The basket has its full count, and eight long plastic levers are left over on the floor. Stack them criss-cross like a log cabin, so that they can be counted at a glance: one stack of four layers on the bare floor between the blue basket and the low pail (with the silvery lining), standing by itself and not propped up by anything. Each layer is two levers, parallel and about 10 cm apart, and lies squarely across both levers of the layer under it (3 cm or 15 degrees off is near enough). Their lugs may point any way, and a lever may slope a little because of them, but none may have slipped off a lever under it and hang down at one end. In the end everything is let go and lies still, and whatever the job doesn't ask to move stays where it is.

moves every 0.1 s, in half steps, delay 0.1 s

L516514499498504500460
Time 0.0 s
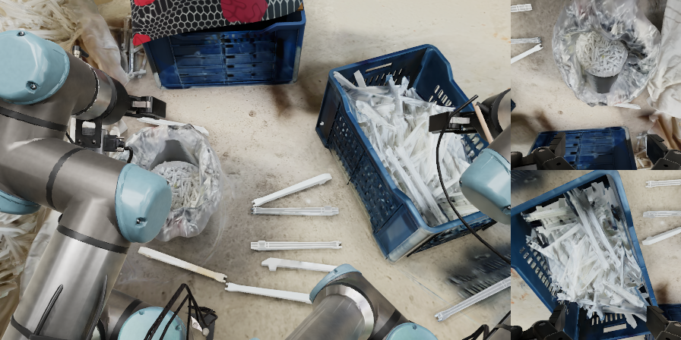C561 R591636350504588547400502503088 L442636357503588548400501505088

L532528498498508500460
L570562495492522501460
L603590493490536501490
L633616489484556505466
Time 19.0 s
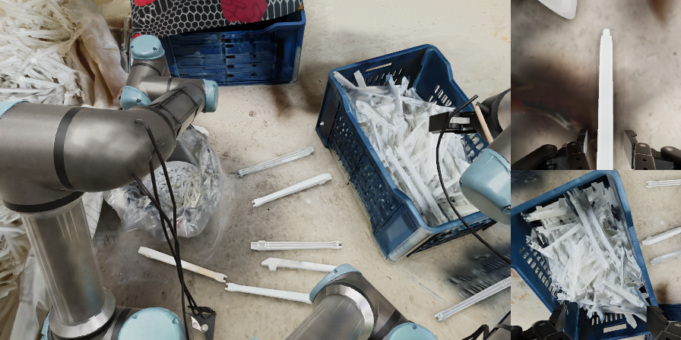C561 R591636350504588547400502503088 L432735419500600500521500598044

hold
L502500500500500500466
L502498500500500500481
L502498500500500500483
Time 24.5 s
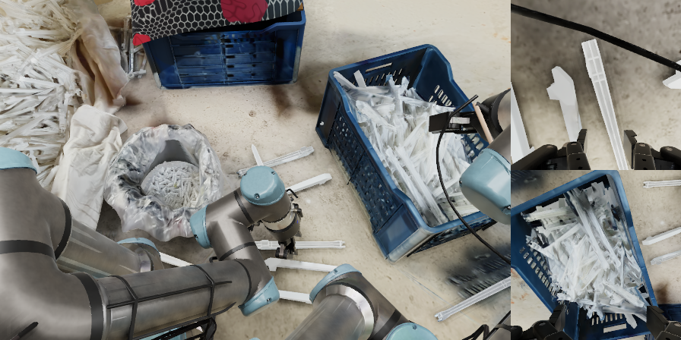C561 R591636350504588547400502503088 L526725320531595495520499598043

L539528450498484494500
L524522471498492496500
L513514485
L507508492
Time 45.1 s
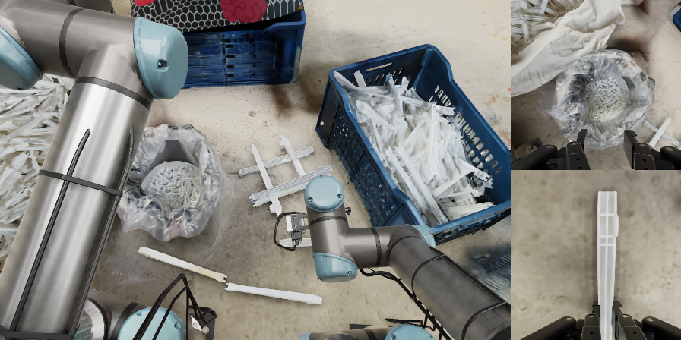C561 R545734327517599501493500600015 L442636356501600501560499580044

R434428528
R390426551
R357430569
R347426596500494498490
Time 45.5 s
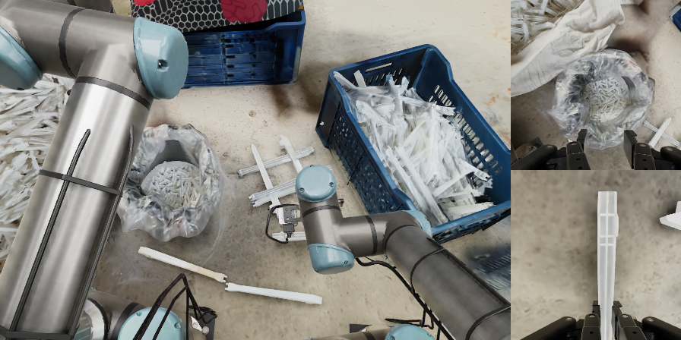C561 R538727330517599501493500600015 L442636356501600501560499580044

R350420617500488498490
R384410645500476496490
R419404665502466496490
R448426687502460494490
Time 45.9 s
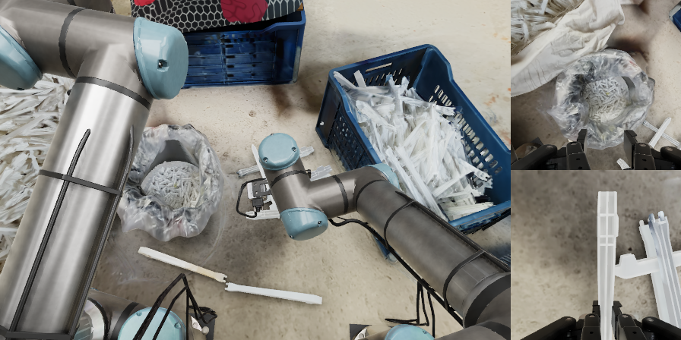C561 R522718343518598502488500599015 L442636356501600501560499580044

R467450704502458494490
R475490699500462494490
R480522689500468496490
R482546657500478496490
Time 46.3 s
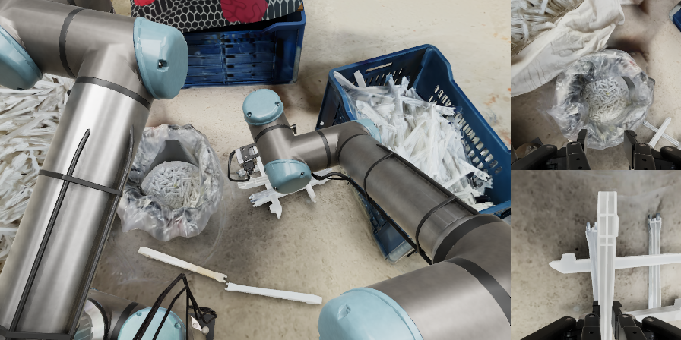C561 R516711366519598506472500596015 L442636356501600501560499580044

R484562629500488498490
R488566593500494500490
R492566568
R495560544
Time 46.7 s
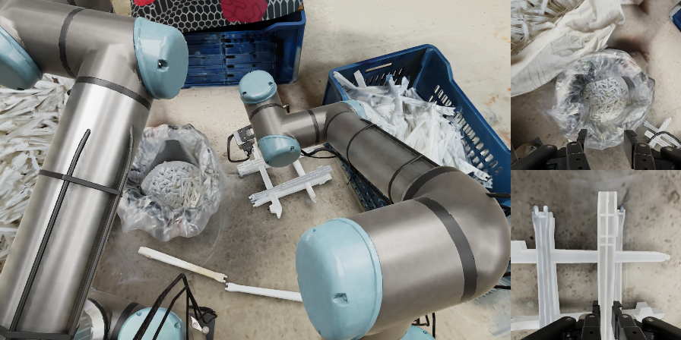C561 R514718383520598507465500594015 L442636356501600501560499580044

R496554528
R497540516
R497526510
R498516506
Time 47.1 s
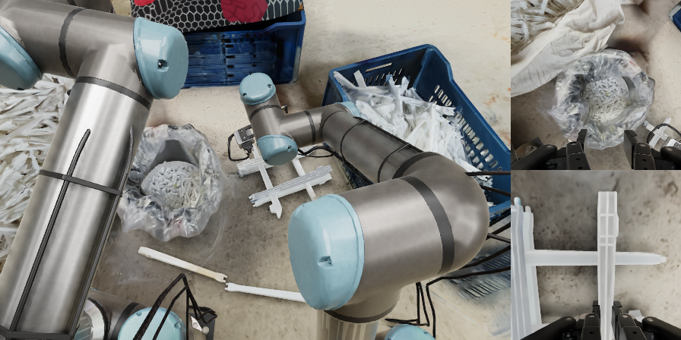C561 R514724387520598507465500594015 L442636356501600501560499580044

R500508502
R500504500
R500502500
hold
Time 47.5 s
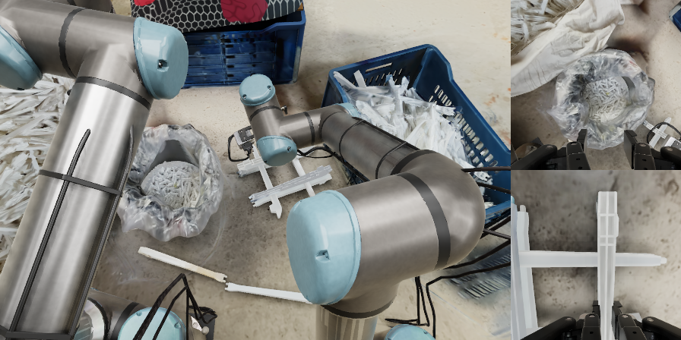C561 R514726387520598507465500594015 L442636356501600501560499580044

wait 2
R500500500500500500529
R500498500500500500529
R498486498500502500529
R496472496500504502529
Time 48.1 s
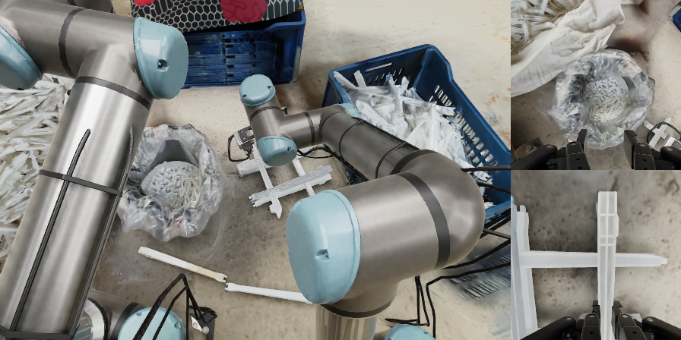C561 R514726387519598507465500594015 L442636356501600501560499580044

R476450468497514508524
R457430445497524514507
R430434403496542524500
R408442370494558534500
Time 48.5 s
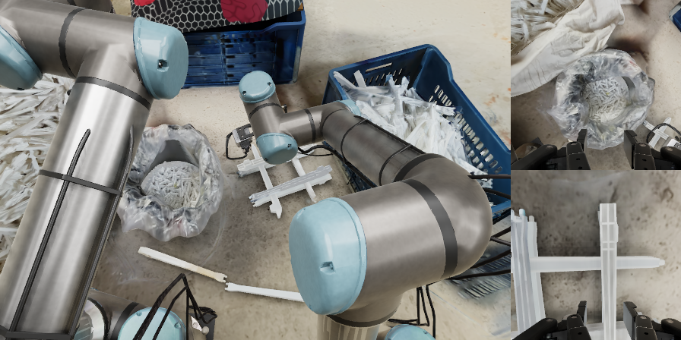C561 R512721384517598505470500595044 L442636356501600501560499580044

R396462341495572542500
R389478325497580548500
R392496315501580548500
R394510309503578546500
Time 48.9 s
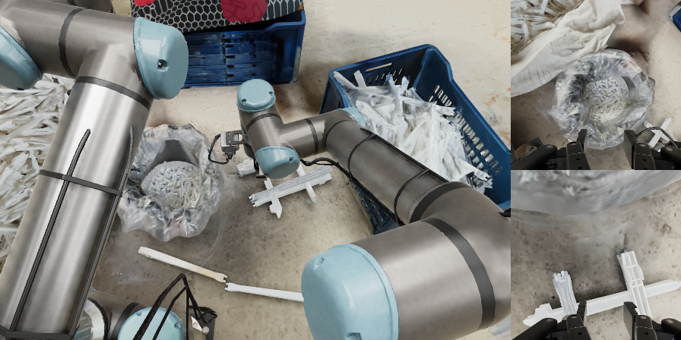C561 R500716367502600501497499600044 L442636356501600501560499580044

R402522303504562536500
R411532300504546528500
R415538298503528518500
R419542298501516510500
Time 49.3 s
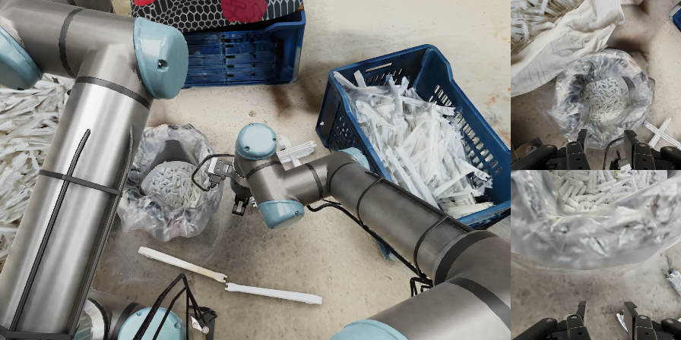C561 R488719344486599504524499597044 L442636356501600501560499580044

R404536309502508506500
R389528319
R371516353
R359508385
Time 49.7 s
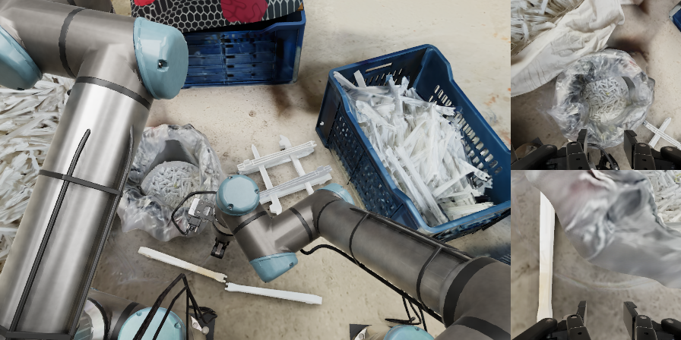C561 R476723321483598505529500596044 L442636356501600501560499580044

R375512422
R395514453
R428520473
R453522487
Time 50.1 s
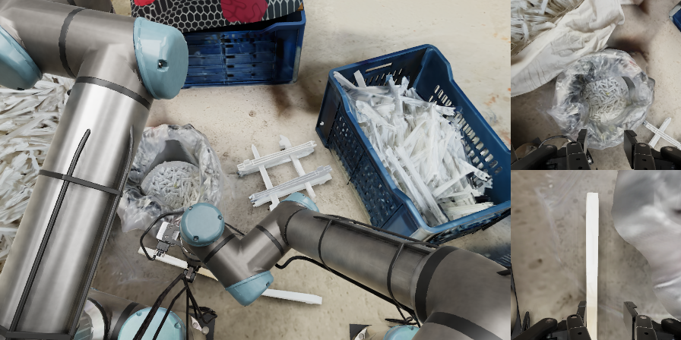C561 R461725310483598505529500596044 L442636356501600501560499580044

R472518494
R484512497
R492506499
R494502500
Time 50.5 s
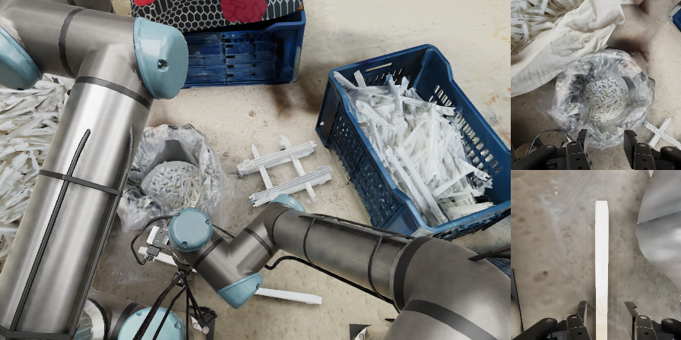C561 R457727309483598505529500596044 L442636356501600501560499580044

R496500502
R498500502
hold
hold
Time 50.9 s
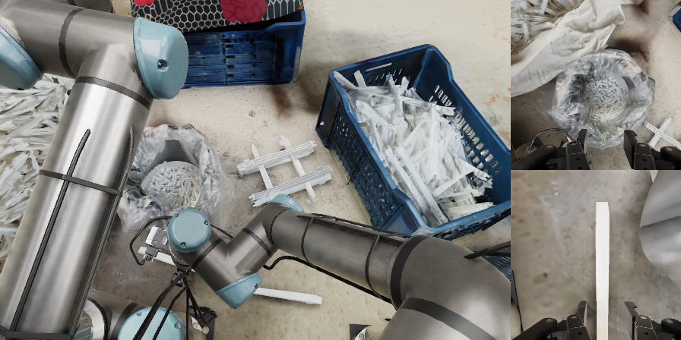C561 R457727309483598506529500596044 L442636356501600501560499580044

hold
R500510498
R500520496
R498534496
R496546496
R496544498
R496538498
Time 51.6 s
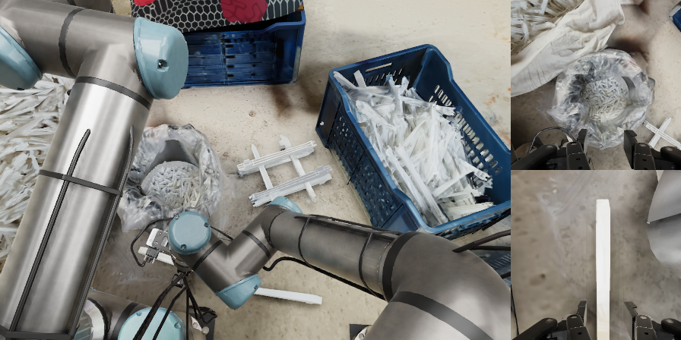C561 R456730309483598506529499596044 L442636356501600501560499580044

R498526498498500498460
R500514498498500498460
R500506498498500498460
hold
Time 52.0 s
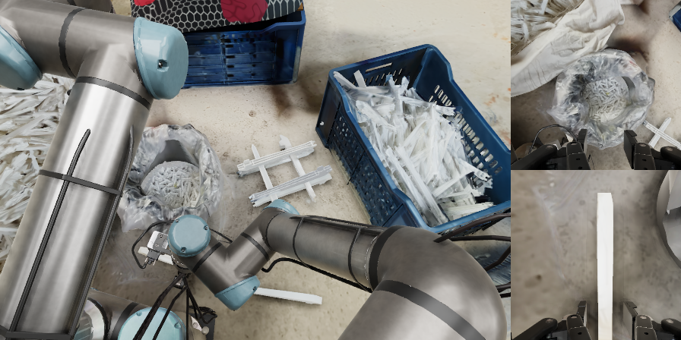C561 R456734308483598505529500596039 L442636356501600501560499580044

R500500500500500500467
R500500500500500500483
R500500500500500500486
R500500500500500500486
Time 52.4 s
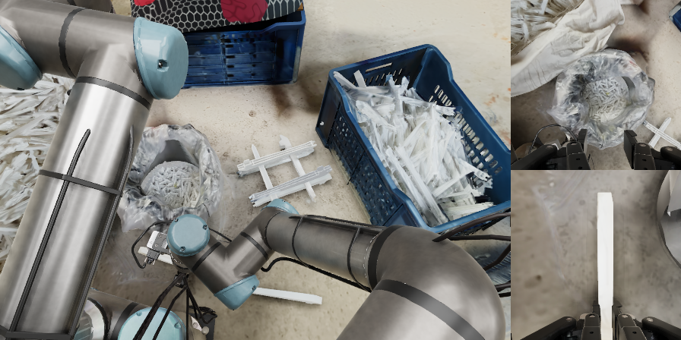C561 R456734308484599505529500596015 L442636356501600501560499580044

R504484498500500500486
R506468496
R531440484
R554418473
R597410458500504500490
R634410444500506500490
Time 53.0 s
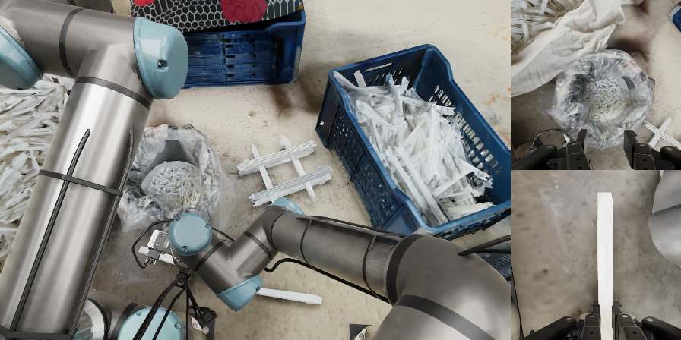C561 R459728307484599505529500596015 L442636356501600501560499580044

R660406444498526498490
R674402447498544496490
R678396473496570494490
R678392499496588494490
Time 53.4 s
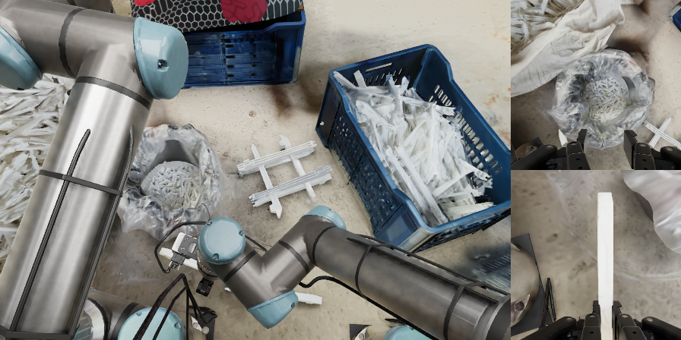C561 R476716301485599506538500593015 L442636356501600501560499580044

R661404550494600494490
R644418593492608493490
R615448638492606493490
R591470670492602493490
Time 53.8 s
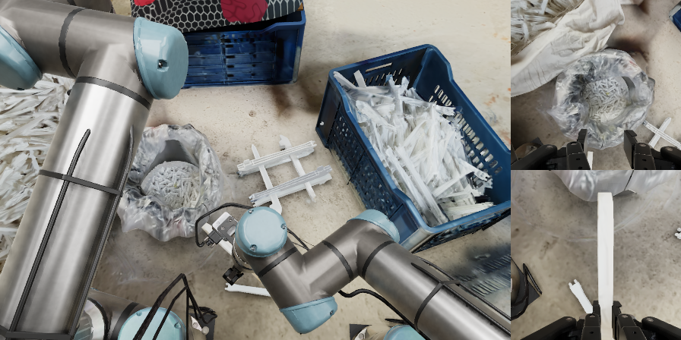C561 R496705305491599509570500571015 L442636356501600501560499580044

R568498691494580496490
R551518702494560496490
R537536707496538498490
R527550710498522500490
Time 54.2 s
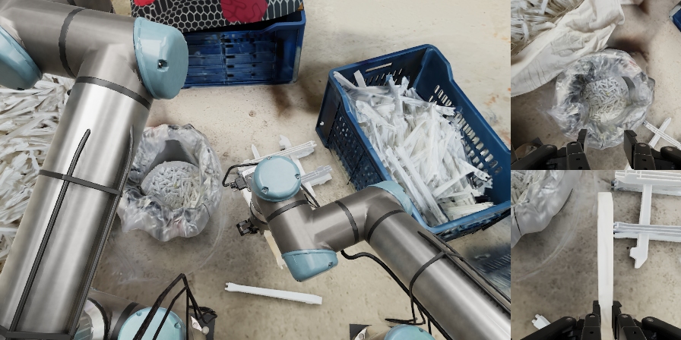C561 R504703327496600508591500542015 L442636356501600501560499580044

R519558696500512500490
R514564681
R510566651
R506564627
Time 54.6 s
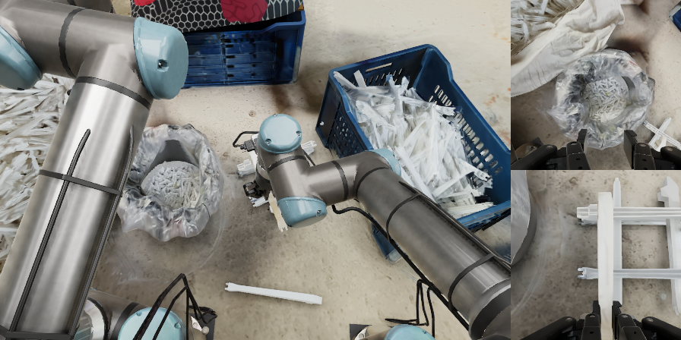C561 R507710351497600508594500535015 L442636356501600501560499580044

R504560596
R501556572
R501550550
R500544534
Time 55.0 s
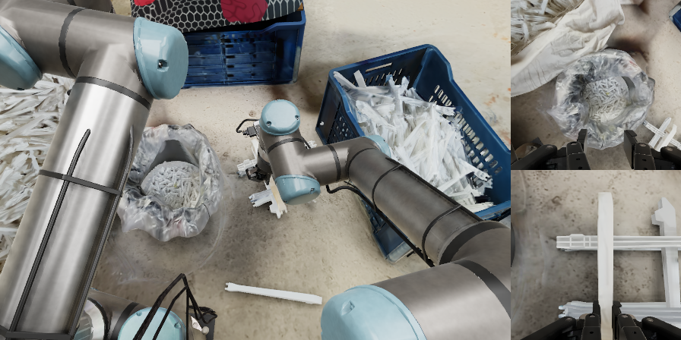C561 R508717363497600508594500535015 L442636356501600501560499580044

R501534520
R501524512
R502514506
R500508502
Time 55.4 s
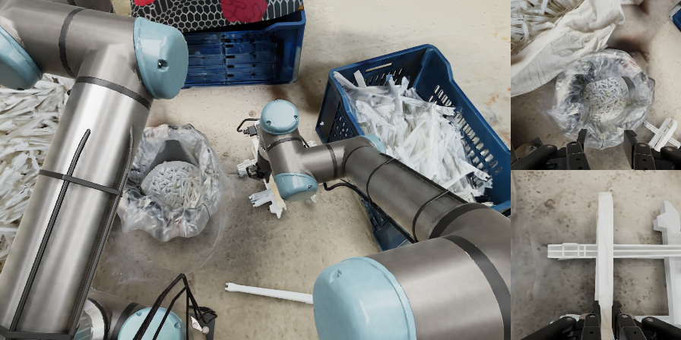C561 R508721367497600508594500535015 L442636356501600501560499580044

R500506500
hold
hold
hold
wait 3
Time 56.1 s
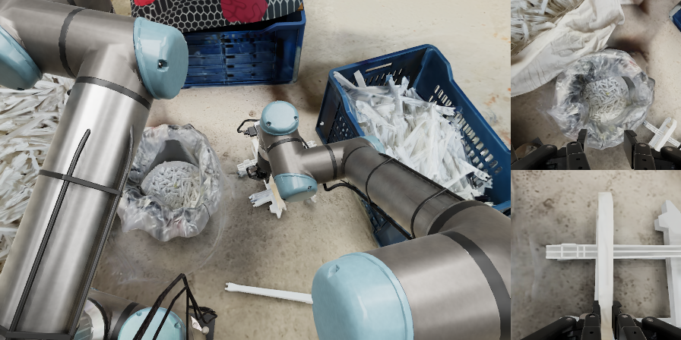C561 R508722367497600508594500535015 L442636356501600501560499580044

R500498500500500500530
R500496500500500500530
R500484498500500500530
R500474494500500500530
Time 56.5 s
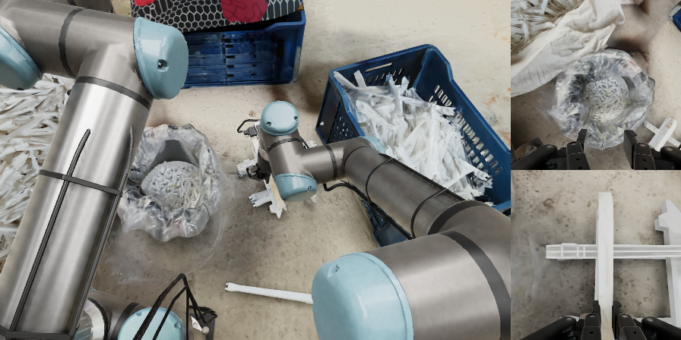C561 R508722367497600508594500535017 L442636356501600501560499580044

R504452466500492500525
R508436438500484500507
R513440389498464498500
R516448347496446498500
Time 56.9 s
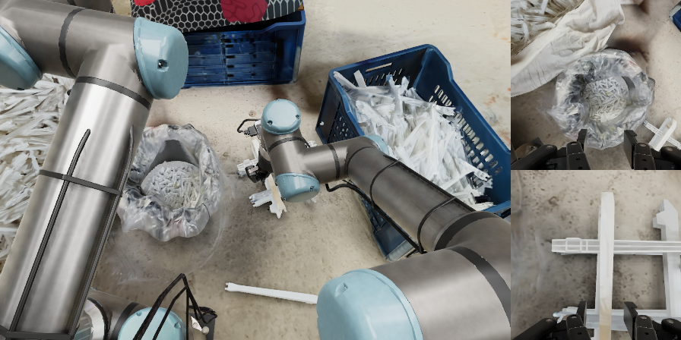C561 R508718363497600508593500537045 L442636356501600501560499580044

R518470317494426498500
R519488297494412496500
R511512290494400496500
R505530290494394494500
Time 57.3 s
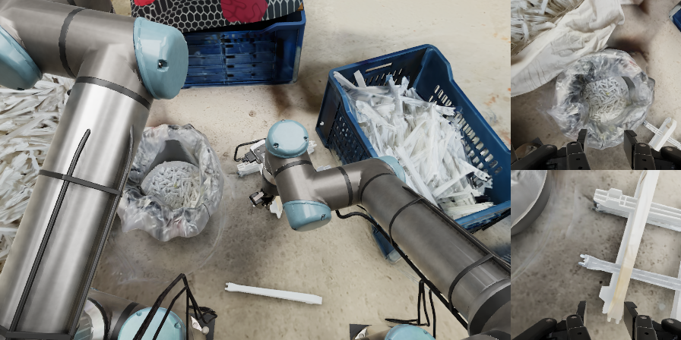C561 R510713343496600505579500561045 L442636356501600501560499580044

R500540290494392494500
R498544287496394494500
R499546300496406494500
R500548310498418494500
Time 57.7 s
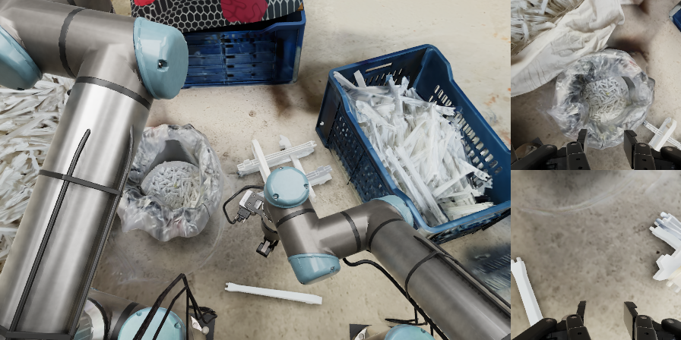C561 R510717318498600501545500589045 L442636356501600501560499580044

R502550346498440496500
R504550378500456496500
R503544420500474498500
R503536450500484498500
